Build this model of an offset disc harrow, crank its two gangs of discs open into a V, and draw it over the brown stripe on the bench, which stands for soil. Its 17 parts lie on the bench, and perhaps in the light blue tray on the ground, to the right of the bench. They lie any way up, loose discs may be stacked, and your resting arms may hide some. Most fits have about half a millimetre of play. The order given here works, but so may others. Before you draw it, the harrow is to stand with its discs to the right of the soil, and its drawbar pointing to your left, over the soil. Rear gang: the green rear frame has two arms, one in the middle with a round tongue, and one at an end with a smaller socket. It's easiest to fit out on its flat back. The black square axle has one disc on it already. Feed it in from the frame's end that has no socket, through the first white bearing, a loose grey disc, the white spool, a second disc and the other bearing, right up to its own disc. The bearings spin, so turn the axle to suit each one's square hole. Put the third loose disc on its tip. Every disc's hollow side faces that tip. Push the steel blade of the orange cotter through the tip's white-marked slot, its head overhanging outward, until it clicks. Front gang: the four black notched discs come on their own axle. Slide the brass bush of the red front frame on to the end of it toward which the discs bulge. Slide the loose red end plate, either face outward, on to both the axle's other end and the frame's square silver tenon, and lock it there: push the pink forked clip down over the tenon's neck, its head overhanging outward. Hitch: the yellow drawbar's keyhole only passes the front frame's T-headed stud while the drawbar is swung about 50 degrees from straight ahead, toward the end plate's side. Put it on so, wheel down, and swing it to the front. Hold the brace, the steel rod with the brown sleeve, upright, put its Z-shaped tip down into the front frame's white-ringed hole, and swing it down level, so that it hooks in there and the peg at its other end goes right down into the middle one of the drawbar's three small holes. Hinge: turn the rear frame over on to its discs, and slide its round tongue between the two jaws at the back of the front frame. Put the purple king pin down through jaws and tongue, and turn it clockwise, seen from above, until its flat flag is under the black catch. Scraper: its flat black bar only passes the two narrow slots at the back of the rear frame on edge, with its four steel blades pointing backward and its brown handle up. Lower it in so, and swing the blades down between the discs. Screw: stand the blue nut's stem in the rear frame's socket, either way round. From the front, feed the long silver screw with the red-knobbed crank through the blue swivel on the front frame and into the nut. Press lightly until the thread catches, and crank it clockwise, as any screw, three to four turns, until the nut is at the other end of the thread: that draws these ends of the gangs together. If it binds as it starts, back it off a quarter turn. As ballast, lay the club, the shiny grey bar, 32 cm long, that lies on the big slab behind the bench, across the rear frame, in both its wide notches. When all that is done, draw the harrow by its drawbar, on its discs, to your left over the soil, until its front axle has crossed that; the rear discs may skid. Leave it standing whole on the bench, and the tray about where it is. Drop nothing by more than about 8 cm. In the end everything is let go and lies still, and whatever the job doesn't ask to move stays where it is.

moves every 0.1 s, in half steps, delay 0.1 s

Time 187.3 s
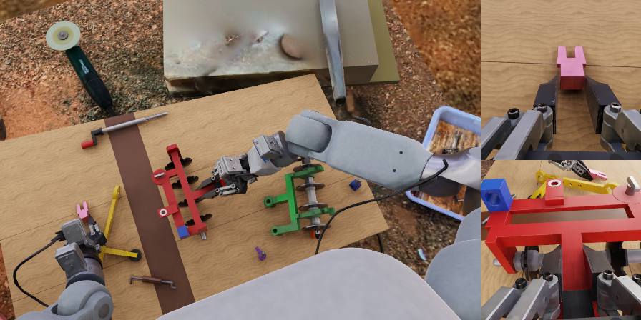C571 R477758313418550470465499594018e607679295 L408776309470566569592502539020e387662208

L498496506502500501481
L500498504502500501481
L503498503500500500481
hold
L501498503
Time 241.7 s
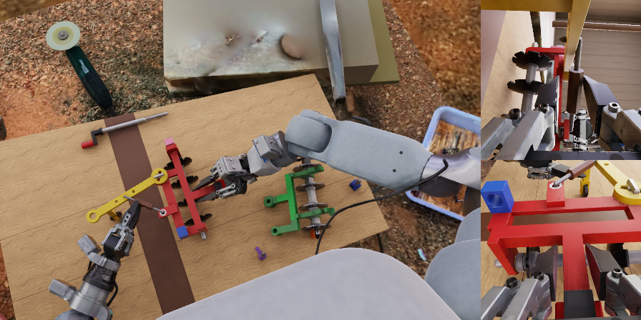C571 R477758313418549470465499594027e607679295 L445752312539501592496400503022e424690176

L502494501
R514492507 L495494485
R530482511 L489494468
R541476517 L483488460503502503500
R539474515 L481478461505506508500
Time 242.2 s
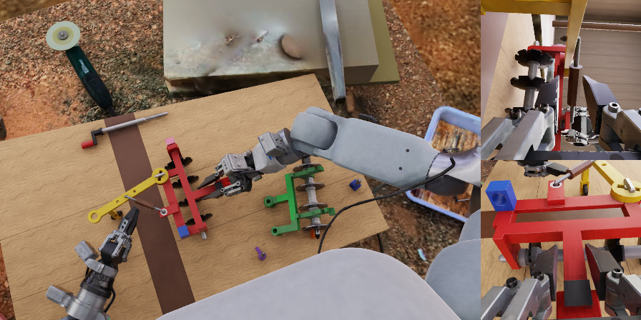C571 R482756314419550470465500594027e611676294 L444752306540501592497400503022e422688174

R538470512502504494500 L481456482511518528500
R539466510504506491500 L482438502517530545500
R559470509504506484500 L481442516523536553500
R579480512506508479500 L483466517523536553500
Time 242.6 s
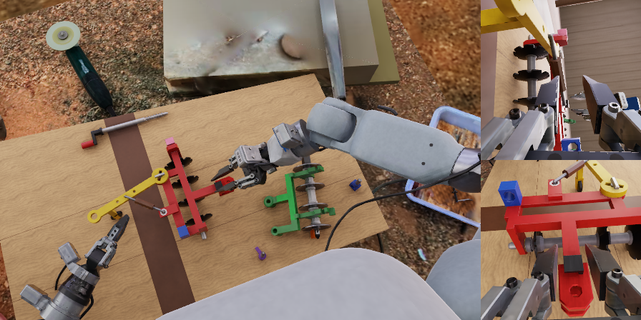C571 R491750317421556474468500595027e619668293 L440744304555507583525403492022e412681175

R604490520508512473511 L487484512521538553508
R615496517507514469510 L483488511522538555508
R621500520508516467519e559432467 L478486513522536555514
R619496519508514467513e551434468 L482486513520536555510
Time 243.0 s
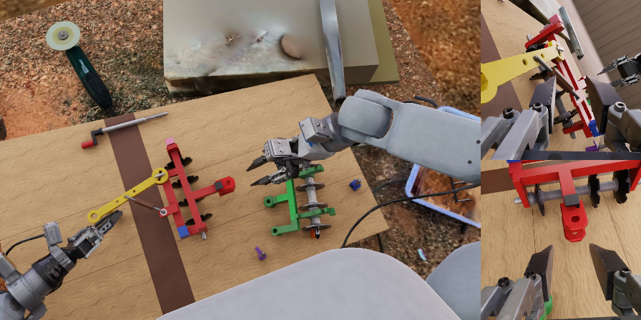C571 R511750322432571483478501597037e630656290 L438743305569520570552420471030e402675182

R609496517507512470516 L487484512520538555514
R598498517506512472510 L489480513523540553509
R581508513504510478506 L487482512523540553513
R567512510504508482500 L487484512520540555509
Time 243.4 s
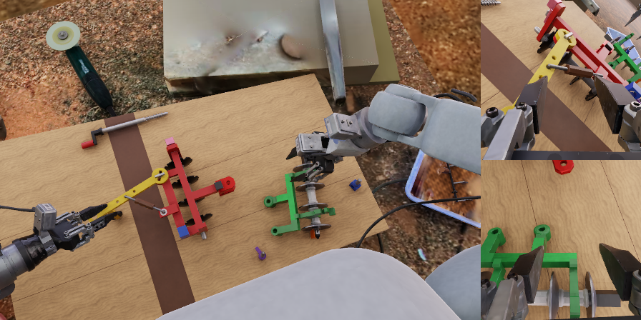C571 R533750326447584492487501599054e638645285 L433743306573541554568451446045e394668189

R548516507503506486500 L489484513521538553509
R533516502502504490500 L493484514520538550505
R515510499 L496496509516532542500
R510506497 L498502510515526533500
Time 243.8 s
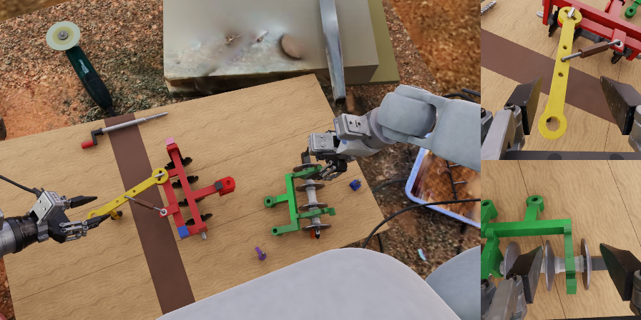C571 R542752328454589496491499600055e639641284 L429743308565564542562489422055e389662193

R505502498 L501508503509518522500
R505502498 L501504503506514517500
L502500501503508510500
L506496502
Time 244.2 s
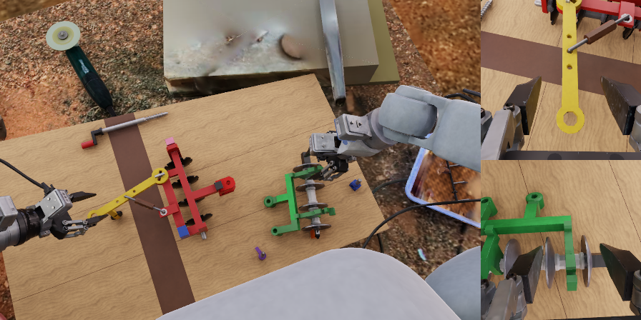C571 R542752328454589496491499600055e639641284 L428745308560570539555500416055e388661195

L504498500
L504498500
L504498500
L504498500
L504498500
L504498500
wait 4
R502524501500500500471 L509516504502500501482
R504542501500500500471 L514530507502500501482
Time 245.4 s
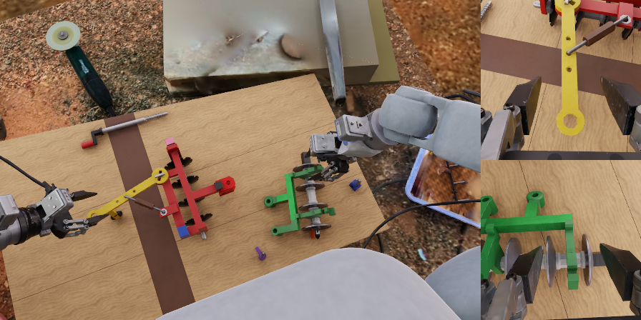C571 R542754328454589497491499600048e639642284 L429745309559570539554501416051e388661196

R504542500498500499479 L513530505503498499487
R497530501500500500492 L507528505502498501491
R491524501 L507526505500498500494
R490522498 L511524506
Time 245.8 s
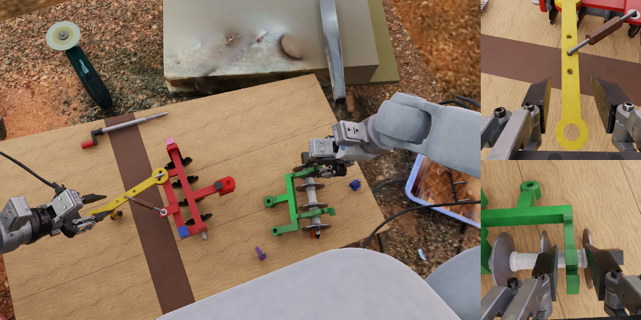C571 R542761327454589496490499600025e638645284 L433750310560570540555501416033e390664197

R493516502 L504516506
R495508502 L502512505
R497504501 L504510508
R497504501 L505512508
